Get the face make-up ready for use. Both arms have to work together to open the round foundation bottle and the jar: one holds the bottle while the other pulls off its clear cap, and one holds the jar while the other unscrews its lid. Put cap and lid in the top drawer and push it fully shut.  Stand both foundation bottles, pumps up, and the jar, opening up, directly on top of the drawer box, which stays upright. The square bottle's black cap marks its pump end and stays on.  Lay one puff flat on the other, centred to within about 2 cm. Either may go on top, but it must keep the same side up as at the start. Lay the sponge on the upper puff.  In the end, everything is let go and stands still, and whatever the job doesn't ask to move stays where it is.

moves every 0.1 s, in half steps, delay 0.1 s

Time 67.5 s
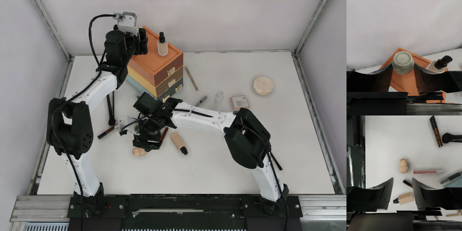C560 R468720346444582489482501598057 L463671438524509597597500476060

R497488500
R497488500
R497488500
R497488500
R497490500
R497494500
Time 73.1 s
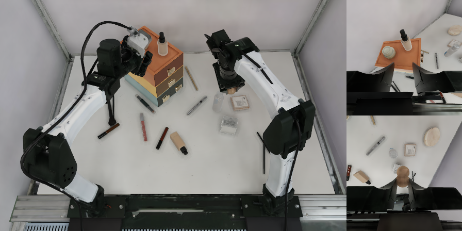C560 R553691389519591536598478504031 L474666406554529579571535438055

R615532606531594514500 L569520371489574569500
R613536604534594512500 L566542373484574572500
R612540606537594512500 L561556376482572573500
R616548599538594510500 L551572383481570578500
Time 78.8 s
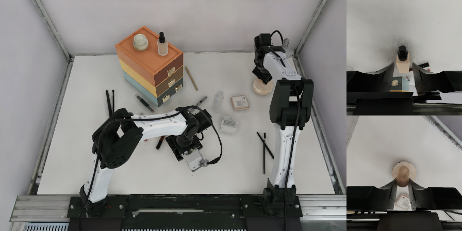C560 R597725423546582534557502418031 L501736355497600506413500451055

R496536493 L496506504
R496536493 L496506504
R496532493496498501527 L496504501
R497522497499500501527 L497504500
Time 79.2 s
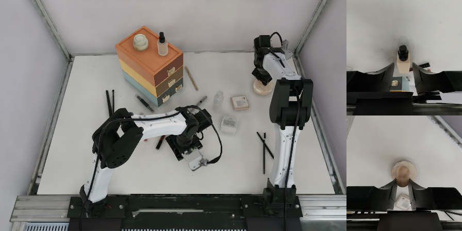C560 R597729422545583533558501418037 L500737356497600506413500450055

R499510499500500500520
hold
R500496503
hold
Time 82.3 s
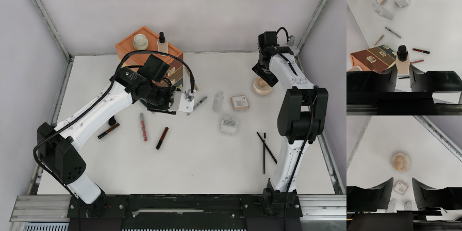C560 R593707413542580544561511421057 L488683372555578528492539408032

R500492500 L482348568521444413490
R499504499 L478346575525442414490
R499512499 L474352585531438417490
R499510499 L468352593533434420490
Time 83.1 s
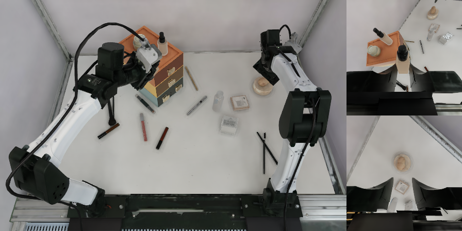C560 R593706413541579545561512422057 L476665392558538572566529431032

R500508500 L458372606540434421490
R499508499 L464382609540440424490
R500508500 L479414616533452437490
R500508500 L495446615526464449490
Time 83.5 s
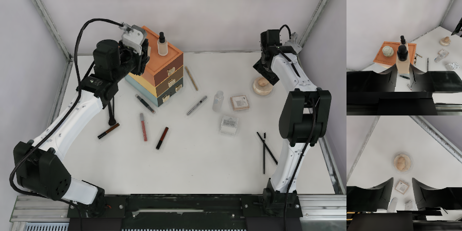C560 R593706413541579545561512422057 L472659406543518589589511455032

R501508499 L503476598520476466490
R500506500 L505482582517482478490
R500506500 L501442552524488482490
R500506500 L498406535531490483490
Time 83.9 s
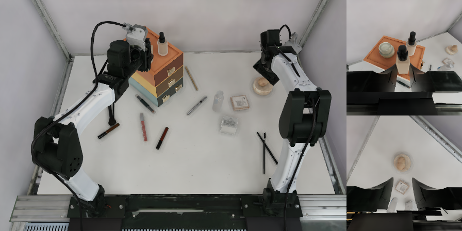C560 R593707413541579545561512422057 L473675417537524590593501462032

L494384523536492485490
L494386520535492488490
L494392517533492488490
L494394517531492489490
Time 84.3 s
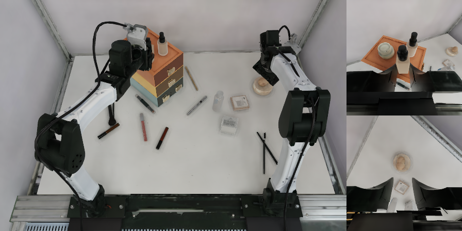C560 R593707413541580544561512422057 L473673419536521591593500463032

L494402514530494490490
L496422510526496492490
L497450503517498495490
L497470497510498496490
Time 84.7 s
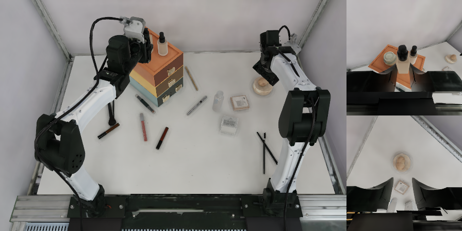C560 R593707413541580544561511422057 L473663421534510593594501466032

L499480496
L500488494
L501498496
L503508497
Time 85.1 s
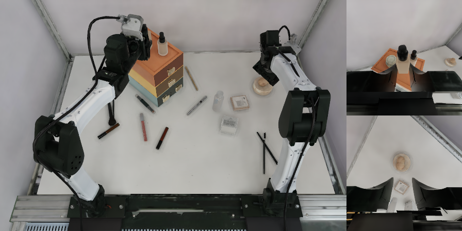C560 R593707413541580544561511422057 L472659421533506594594501467032

L504512499
L504512499
L501512499
L501512499
L501512499
L501512499
L501512499
L501512499
L501512499
L501512499
L501512499
L500510500
L500508500
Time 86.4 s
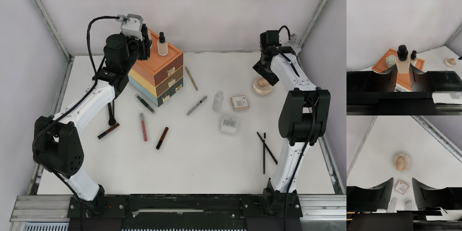C560 R593707413541580544561511422057 L472660421533506594594501467032

L500508500
L500506500
L500506500
hold
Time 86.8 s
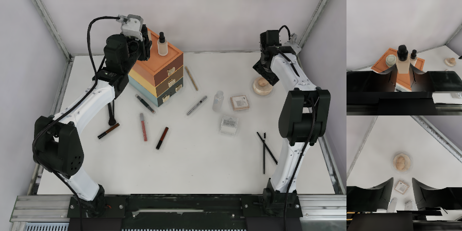C560 R593707413541580544561511422057 L472660421533507594594501467032

hold
hold
hold
L501516504
L503532509
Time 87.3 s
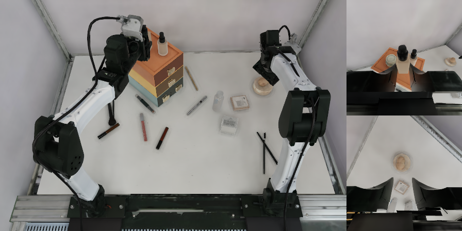C560 R593707413541580544561511422057 L472661421533507594594501467032

L504550513500502503490
L505558517
L505558520
L504560518
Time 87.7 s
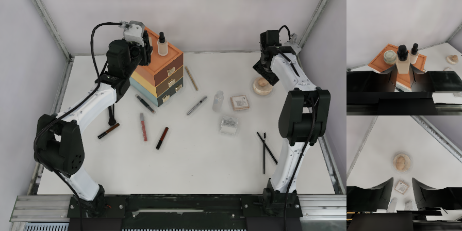C560 R593707413541580544561511422057 L473671421533511594594501466032

L504544516506502500490
L503528514508502500490
L501514513510502499490
L500518511506502500490
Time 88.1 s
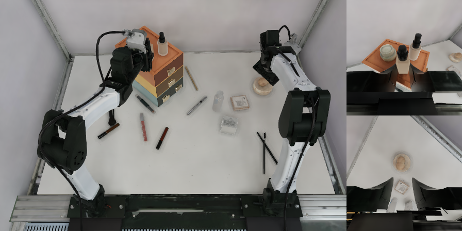C560 R593707413541580544561511422057 L473675421533509594594501467032

L501518510
L501518510
L501518510
L500518508
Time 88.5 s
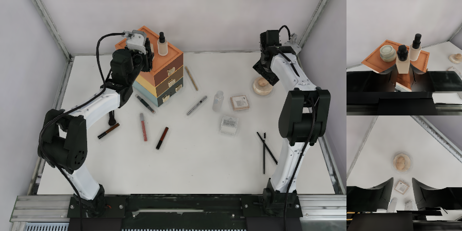C560 R593707413541580544561511422057 L473676422533508594594501467032

L500518508
L499518507
L499516504499500501525
L499516501497500503525
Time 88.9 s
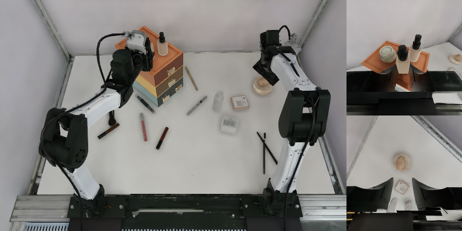C560 R593707413541580544561511422057 L473676423534506594594500466044

L499516499497500503521
L499508499
hold
hold
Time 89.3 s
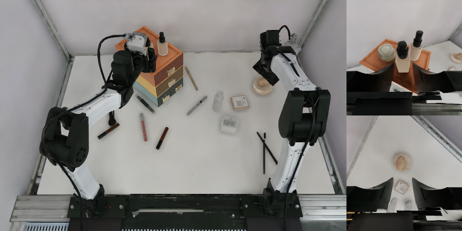C560 R593707413541580544561511422057 L473678423534508594594501466055

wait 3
L493478482
L486460466
L478446440
L472428423500500500500
L471426416
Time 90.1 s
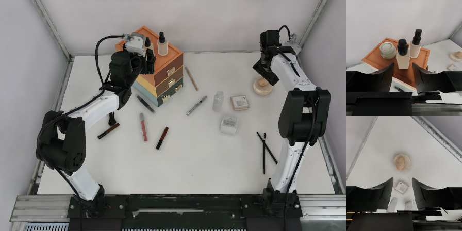C560 R593707413541580544561511422057 L471674417534509594594501466055

L470440420500504500500
L471464425499508501500
L471486450499512501500
L469496471499516501500
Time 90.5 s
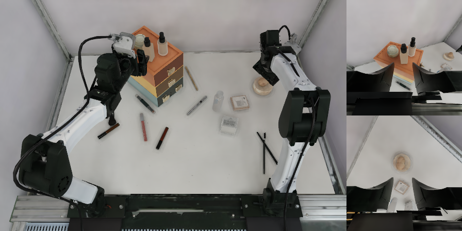C560 R593707413541580544561511422057 L466664406536505593593501464055

L465506493500518500500
L465514498499516501500
L469512497500516500500
L482504496503514500500
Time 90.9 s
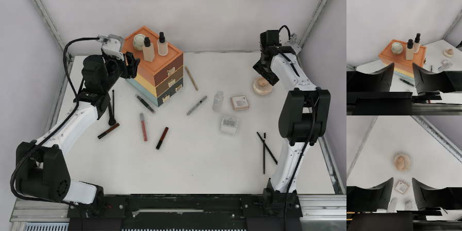C560 R593707413541580544561511422057 L457667407540507591591501460055

L490502496503514500500
L494500497503510500500
L496500499501508499500
L493504501501506499500
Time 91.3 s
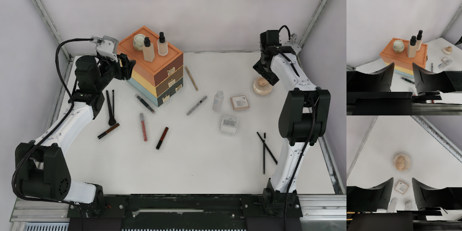C560 R593707413541580544561511422057 L455667407543507590590501456055

L492508500
L490512501
L494510503
L499506504
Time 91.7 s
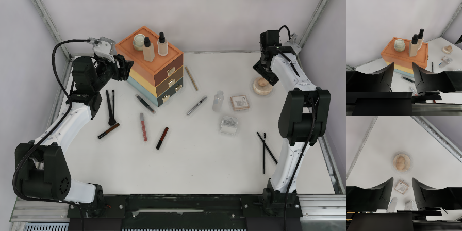C560 R593707413541580544561511422057 L453669407544507589590500456055

hold
hold
hold
hold
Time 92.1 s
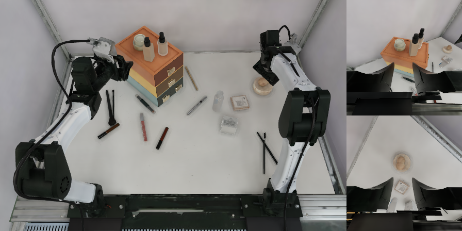C560 R593707413541580544561511422057 L453669407545506589589501455055

hold
hold
hold
hold
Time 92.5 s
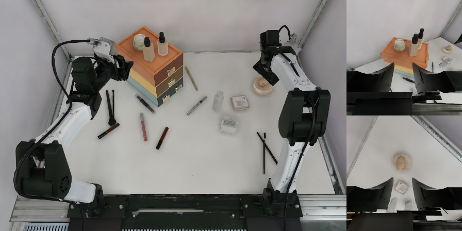C560 R593707413541580544561512422057 L453669407545506589589501455055

hold
hold
hold
hold
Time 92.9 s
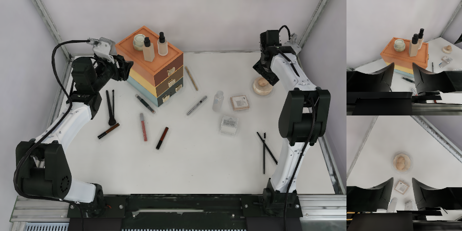C560 R593707413541580544561512422057 L453669407545506589589501455055

hold
hold
hold
hold
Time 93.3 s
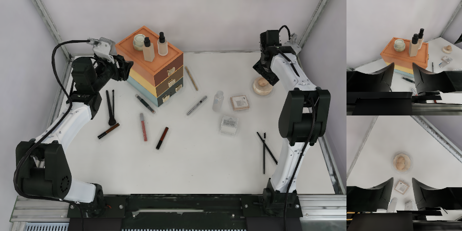C560 R593707413541580544561512422057 L453669407545506589589501455055

hold
hold
hold
hold
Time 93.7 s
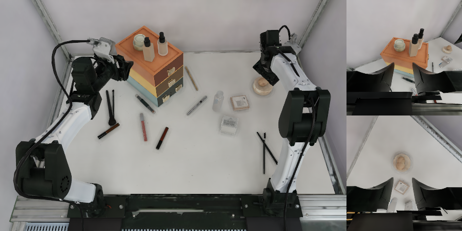C560 R593707413541580544561512422057 L453669407545506589589501455055

done
